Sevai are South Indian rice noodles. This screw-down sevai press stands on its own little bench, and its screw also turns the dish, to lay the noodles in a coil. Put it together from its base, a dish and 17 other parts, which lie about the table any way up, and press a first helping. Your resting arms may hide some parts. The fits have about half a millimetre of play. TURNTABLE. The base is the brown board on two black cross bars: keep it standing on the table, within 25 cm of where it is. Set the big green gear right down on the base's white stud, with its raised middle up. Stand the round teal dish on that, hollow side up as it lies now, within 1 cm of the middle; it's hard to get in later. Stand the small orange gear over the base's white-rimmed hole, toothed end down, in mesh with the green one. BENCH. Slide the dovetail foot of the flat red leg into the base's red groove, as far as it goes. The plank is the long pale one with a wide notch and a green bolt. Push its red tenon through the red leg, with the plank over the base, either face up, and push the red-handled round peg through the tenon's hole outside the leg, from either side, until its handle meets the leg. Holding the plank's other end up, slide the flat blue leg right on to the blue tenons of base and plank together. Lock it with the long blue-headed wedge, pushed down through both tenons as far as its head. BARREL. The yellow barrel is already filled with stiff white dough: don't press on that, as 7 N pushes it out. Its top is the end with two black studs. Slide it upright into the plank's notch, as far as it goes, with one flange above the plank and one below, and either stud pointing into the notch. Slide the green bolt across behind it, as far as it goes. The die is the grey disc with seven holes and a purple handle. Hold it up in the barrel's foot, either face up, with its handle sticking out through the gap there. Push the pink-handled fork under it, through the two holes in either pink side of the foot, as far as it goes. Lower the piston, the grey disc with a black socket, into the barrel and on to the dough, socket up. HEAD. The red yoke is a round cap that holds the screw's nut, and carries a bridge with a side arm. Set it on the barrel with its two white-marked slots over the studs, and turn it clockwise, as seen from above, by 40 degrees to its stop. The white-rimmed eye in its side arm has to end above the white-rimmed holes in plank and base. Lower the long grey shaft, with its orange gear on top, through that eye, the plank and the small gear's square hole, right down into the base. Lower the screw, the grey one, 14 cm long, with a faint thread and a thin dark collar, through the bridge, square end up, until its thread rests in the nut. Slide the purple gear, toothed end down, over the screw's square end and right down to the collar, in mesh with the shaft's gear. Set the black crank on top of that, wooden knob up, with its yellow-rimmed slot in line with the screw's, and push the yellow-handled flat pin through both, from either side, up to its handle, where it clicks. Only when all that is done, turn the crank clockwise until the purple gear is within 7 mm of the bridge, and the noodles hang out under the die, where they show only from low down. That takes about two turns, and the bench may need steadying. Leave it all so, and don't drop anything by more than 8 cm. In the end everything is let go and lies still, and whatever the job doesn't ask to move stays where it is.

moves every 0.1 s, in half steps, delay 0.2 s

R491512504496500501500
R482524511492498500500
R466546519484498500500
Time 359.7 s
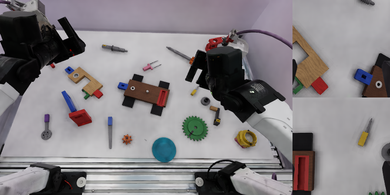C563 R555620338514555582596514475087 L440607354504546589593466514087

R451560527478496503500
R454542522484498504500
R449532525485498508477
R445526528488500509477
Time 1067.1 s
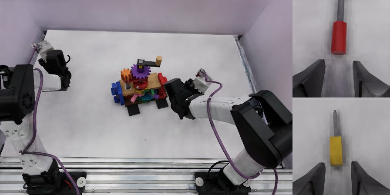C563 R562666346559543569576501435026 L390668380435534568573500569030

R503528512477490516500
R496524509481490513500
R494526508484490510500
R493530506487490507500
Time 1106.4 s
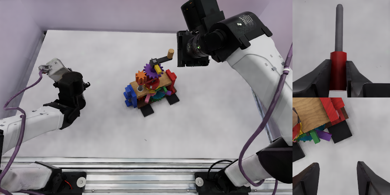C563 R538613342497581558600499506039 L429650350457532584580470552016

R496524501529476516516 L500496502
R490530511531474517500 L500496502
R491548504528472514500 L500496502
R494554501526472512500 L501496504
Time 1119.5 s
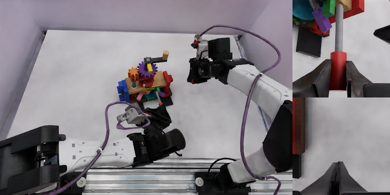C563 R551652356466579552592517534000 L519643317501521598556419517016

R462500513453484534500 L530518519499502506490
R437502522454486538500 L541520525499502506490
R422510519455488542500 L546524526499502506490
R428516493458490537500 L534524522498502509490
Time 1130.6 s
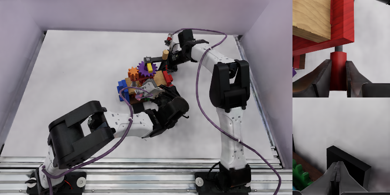C563 R518672374427567512568569525000 L532652344506523597558420515015

R507518494496502491500
R507518494496502493500
R507518494496502493500 L498498500500498500514
R507518494496502493500 L500500500500500500506
R507518494496502493500 L500500500500500500505
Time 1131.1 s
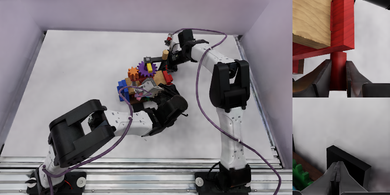C563 R518672374427567512568569525000 L532652345506523597557419515016

R507516494496502491500 L507510488
R506518492496502491500 L505508470499502502500
R507518494496502491500 L501506452
R507518494496502493500 L502504434497504505500
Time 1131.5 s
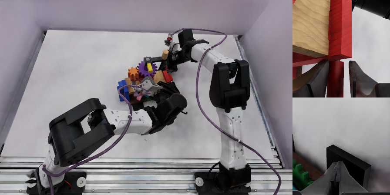C563 R518672374427567512568569525000 L531651347504522598555418516022

R507516494496502493500 L504504415496508509500
R507518494496502491500 L489502406490516519500
R506516492496502491500 L483498397486524526500
R507518494496502493500 L463492400482530535518
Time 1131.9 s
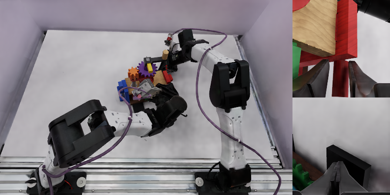C563 R518672374427567512568569525000 L528651344500520598556419516021

R506518492496502491500 L446490406479534542518
R506518492494502491500 L454504414479534542513
R507518494496502491500 L454508414477540547500
R507518494496502493500 L452512415474544552500
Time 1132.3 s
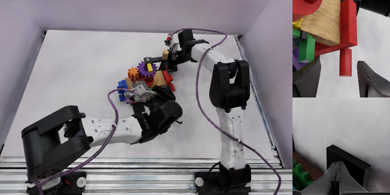C563 R518672374427567512568569525000 L521644336503522598562424516038

R507518494496502491500 L458526420474542552500
R506518492496502491500 L456514420474546554500
R507518494496502491500 L454510421473548556500
R507518494496502491500 L445512421472552562500
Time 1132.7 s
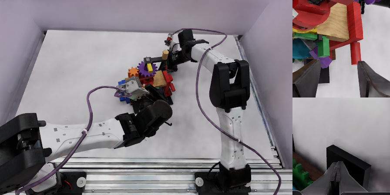C563 R518672374427567512568569525000 L514637330509527596573433512039

R506518492496502493500 L444504423472554562500
R507518494496502491500 L451504428472558562500
R507516494496502491500 L460508431470560563500
R506518492496502493500 L475502440472562561500
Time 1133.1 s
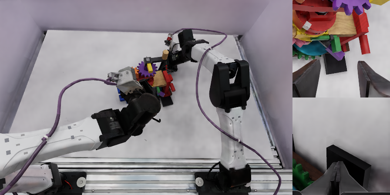C563 R518672374427567512568569525000 L506629326517534593585448504039

R507516494496502493500 L486488444473564556500
R507518494496502491500 L494482450476566553500
R507518494496502491500 L499482453476568551500
R507518494496502491500 L507482461477568549500
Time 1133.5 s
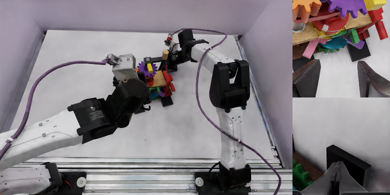C563 R518672374427567512568569525000 L500622325524544587594467490039

R507518494496502491500 L514482466477570549500
R507516494496502493500 L525488475475570549500
R507516494496502493500 L534500479473572550500
R507518494496502491500 L543504489473572548500
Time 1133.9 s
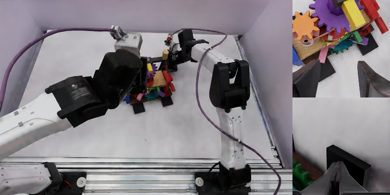C563 R518672374427567512568569525000 L499609329533550580594482472039

R507518494496502491500 L549502496472572544500
R507518494496502493500 L554500501477560532500
R507516494496502493500 L555506499481550521500
R506518492496502491500 L543524475481538515500
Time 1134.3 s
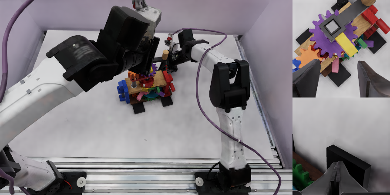C563 R518672374427567512568569525000 L504600338540558571588497453039

R507518494496502491500 L542522471484534510500
R507518494496502493500 L543516473485530508500
R506518492496502493500 L547508482488526503500
R507518494496502493500 L545512481486524503500
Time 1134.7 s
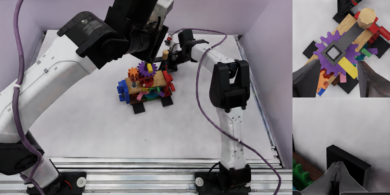C563 R518672374427567512568569525000 L508597344543560567583502445039

R506518492496502491500 L540532472483522506500
R507518494496502491500 L537544466481522507500
R507516494496502493500 L534552463481522507500
R507516494496502493500 L534552461481520507500
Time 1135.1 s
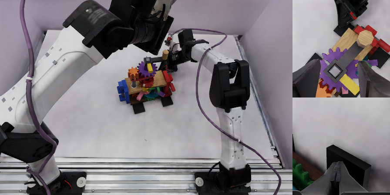C563 R518672374427567512568569525000 L511594349545558568582503443039

R507518494496502491500 L534550463481520505500
R506518492496502491500 L536552464481520505500
R506518492496502493500 L539550466481520505500
R507518494496502493500 L536542462483520504500
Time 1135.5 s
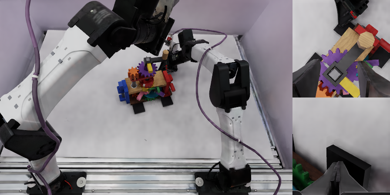C563 R518672374427567512568569525000 L512597350545560567582503443039

R506518492496502491500 L533532459484520502500
R506518492496502491500 L530526454486520501500
R507518494496502491500 L530524454485518499500
R507516494496502493500 L530524454485518499500
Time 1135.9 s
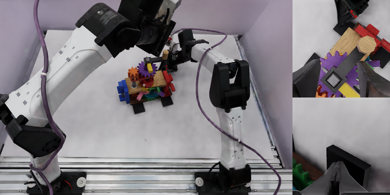C563 R518672374427567512568569525000 L513600351544561566582504442039

R506518492496502493500 L528524454485518499500
R506518492494502491500 L524524457486518501500
R506518492496502491500 L518522463486514501500
R507516494496502491500 L515516468490510502500
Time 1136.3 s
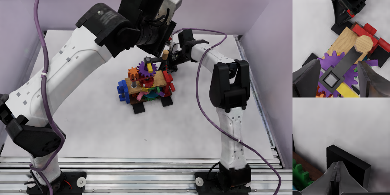C563 R518672374427567512568569525000 L513600351546562564580502441039

R507518494496502491500 L509508479494506501500
R506518492496502493500 L504504491
R507518494496502491500
R506518492496502493500 L497496503
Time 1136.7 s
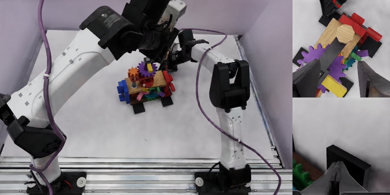C563 R518672374427567512568569525000 L516603346549566558577500436039

R507516494496502493500 L497496505
R507518494496502491500 L497496505
R506518492496502491500 L497496505
R507516494496502493500 L497496505
R507518494496502491500 L497496505
R506518492496502491500 L499496504
R507518494496502491500 L499496504
R507516494496502493500 L499496502
R507518494496502491500 L509504510
R506518492496502491500 L516514515
R507516494496502491500 L516512515
R507518494496502493500 L522520521
R507516494496502493500 L525528525
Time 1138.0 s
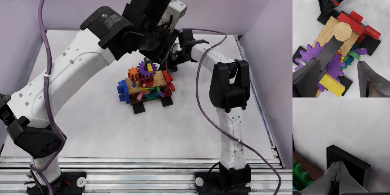C563 R518672374427567512568569525000 L516603346549566557577499436039

R507518494496502491500 L525530527
R507518494496502491500 L525526525
R507518494496502491500 L522518523
R507516494496502493500 L520510524
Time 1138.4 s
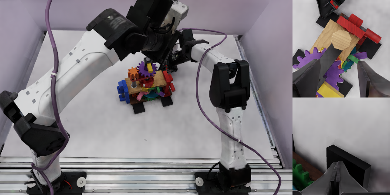C563 R518672374427567512568569525000 L518606347548567557577499436039

R507518494496502491500 L520508524503500495500
R506518492496502491500 L520508524503500495500
R507516494496502493500 L519506520503500495462
R507516494496502493500 L518506516503500497462
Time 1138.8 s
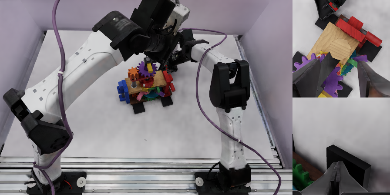C563 R518672374427567512568569525000 L519608349548567557577499436039

R506518492496502491500 L515504513503500497475
R506518492496502491500 L514504513
R507516494496502493500 L514504513
R507516494496502493500 L512504514
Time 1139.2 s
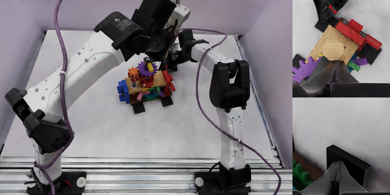C563 R518672374427567512568569525000 L520609349548566557577499436000

R506518492496502491500 L511504512
R506518492496502491500 L508504508
R507518494496502491500 L505500503
R507518494496502491500 L502494500
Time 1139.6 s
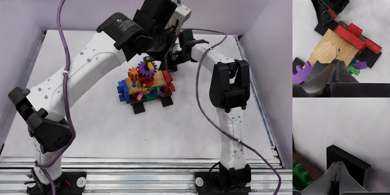C563 R518672374427567512568569525000 L521610351549566558577499436000

R507518494496502491500 L500494500
R506516492496502493500 L498494500
R507516494496502493500 L498500499
R507518494496502491500 L498502499
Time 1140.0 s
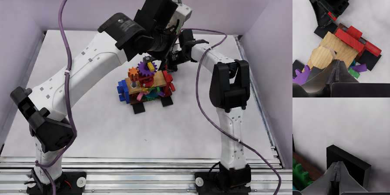C563 R518672374427567512568569525000 L522609351549565558577499436000

R507518494496502491500 L499504496
R507516494496502493500 L498504499
R507516494496502493500 L498504499
R507518494496502491500 L498504499
R506518492496502491500 L500504498
R507518494496502491500 L494496491
R507518494496502493500 L486488485
R507518494496502493500 L481478480500500500538
R506518492496502491500 L475472473500500500538
R506518492494502491500 L467466481498500500532
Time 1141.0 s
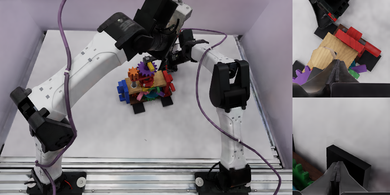C563 R518672374427567512568569525000 L522609351550565558577499436003

R507518494496502491500 L461460493
R507516494496502491500 L468462506
R507516494496502493500 L479470514
R507518494496502491500 L494492516
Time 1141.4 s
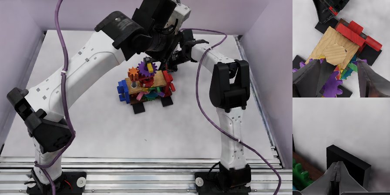C563 R518672374427567512568569525000 L520608350549566558577499436039

R507516494496502493500 L506514515
R507516494496502491500 L511526510495504505500
R507518494496502491500 L511528512495504505500
R507516494496502493500 L506520509497504503500
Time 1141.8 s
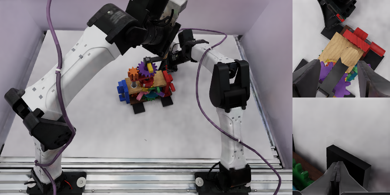C563 R518672374427567512568569525000 L518604353549563560578499437039

R507516494496502493500 L504514507
R507518494496502491500 L503508505
R506518492496502491500 L504508507
R506518492496502491500 L507512511
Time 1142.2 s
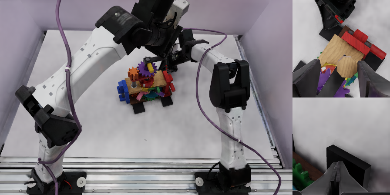C563 R518672374427567512568569525000 L520608354548565558578499437039

R506516492496502493500 L507510513
R507516494496502493500 L507506511500504500462
R507516494496502491500 L504500509502504500462
R507518494496502491500 L501496506502504500475
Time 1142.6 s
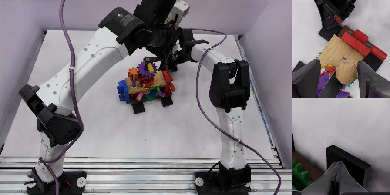C563 R518672374427567512568569525000 L521610355548566558578499437032

R506518492496502491500 L499496504502502500483
R507516494496502493500 L499496504502502500483
R507518494496502491500 L499496504502502500483
R507518494496502491500 L499496504
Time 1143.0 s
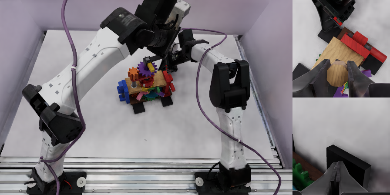C563 R518672374427567512568569525000 L521610356548566558577498437019

R507518494496502491500 L499496504
R507516494496502493500 L499496504
R507516494496502493500 L499496502
R507518494496502491500
R506516492496502491500
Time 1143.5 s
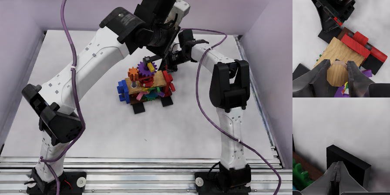C563 R518672374427567512568569525000 L521610356549566557577498436019

R507518494496502493500
R507518494496502493500
R507518494496502491500
R506518492496502491500
R506516492496502493500
R507518494496502491500
R507518494496502491500
R506518492496502491500 L508494490
R507518494496502491500 L514492480503498497490
R507516494496502493500 L516492463
R507518494496502491500 L511494452
R507516494496502491500 L507496435
R507516494496502493500 L503496427
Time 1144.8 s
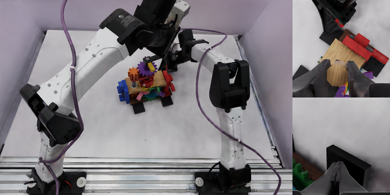C563 R518672374427567512568569525000 L521610356549565559577500436019

R507516494496502493500 L490498426496498499490
R507518494496502491500 L480500429
R507516494496502491500 L471500433496498499490
R507516494496502493500 L462502437
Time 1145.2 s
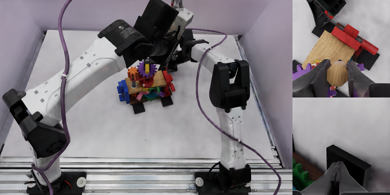C563 R518672374427567512568569525000 L522610348550563559576501435019

R507516494496502493500 L455502443494498501490
R506518492496502491500 L450504448495498503490
R506518492496502491500 L446504456495498503490
R507518494496502491500 L441504461
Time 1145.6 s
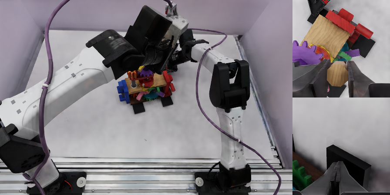C563 R518672374427567512568569525000 L518610340551563558575500434019

R507518494496502493500 L439506470
R506518492496502491500 L439506478497500503490
R506518492496502491500 L438506491
R507516494496502493500 L439506496
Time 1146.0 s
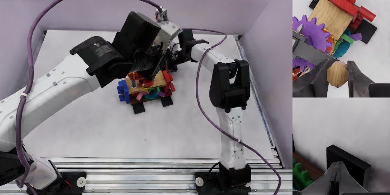C563 R518672374427567512568569525000 L511610335551564558576499435019

R507518494496502493500 L441508504
R507518494496502491500 L441508512497504505490
R506518492496502491500 L441510521498502507490
R507516494496502493500 L441510529500500508490
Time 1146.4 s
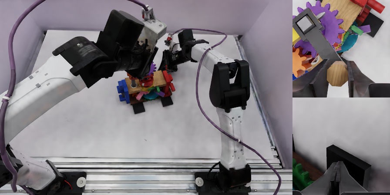C563 R518672374427567512568569525000 L504610336552564557575497434019

R506518492496502491500 L446510538502498508490
R507516494496502491500 L453510544502498508490
R507516494496502493500 L466508547501498506490
R507518494496502493500 L479508550
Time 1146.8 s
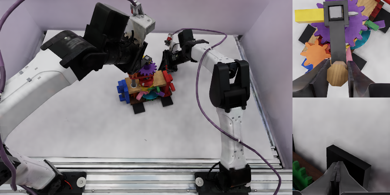C563 R518672374427567512568569525000 L497610341551565556575497434019

R507518494496502491500 L491508556
R507518494496502491500 L497508556
R507518494496502493500 L505508554497500505490
R507516494496502493500 L514508548
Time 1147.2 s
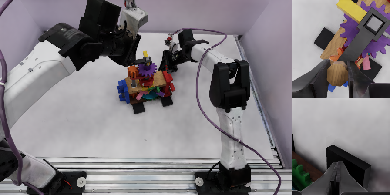C563 R518672374427567512568569525000 L493611349549565558577499436019

R506516492496502491500 L521508544
R506518492496502491500 L526508539
R507518494496502493500 L533508533
R507518494496502493500 L539508532
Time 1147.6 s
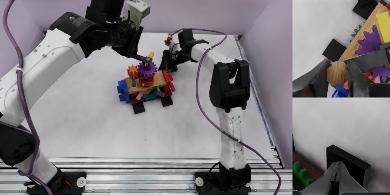C563 R518672374427567512568569525000 L494611357548565559577500437019

R507518494496502491500 L543508524496500501490
R506518492496502491500 L548508519
R507518494496502493500 L553506514
R507516494496502491500 L557506506
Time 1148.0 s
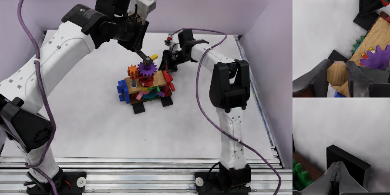C563 R518672374427567512568569525000 L499612363548566558577500436019

R506518492496502491500 L558504500
R507518494496502491500 L556504494498496499490
R507518494496502491500 L549504490
R507518494496502491500 L539504490
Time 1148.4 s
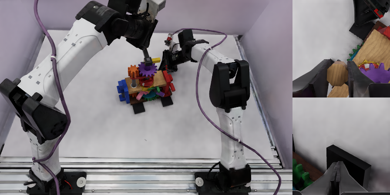C563 R518672374427567512568569525000 L505612366548566558577501436019

R506518492496502491500 L536502489
R507516494496502493500 L536502487
R507518494496502493500 L541502484499500494490
R507518494496502491500 L545500483501500494490
